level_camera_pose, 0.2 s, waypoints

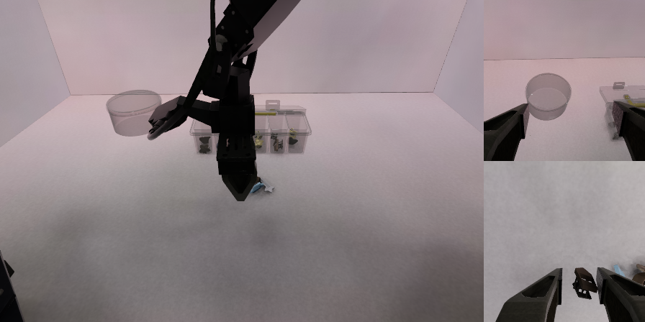R -4 280 329, 2 100 -1, 0 1 100, 26. L -254 1 373, 13 42 90, 99 -10 -10, 69. Camera 337, -1 59 81, 100 1 0
R499570332502600499500501600026 L437500343513542590599490490069

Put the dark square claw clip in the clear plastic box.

R498565333501600500500500600019 L437500343513542590599491490069
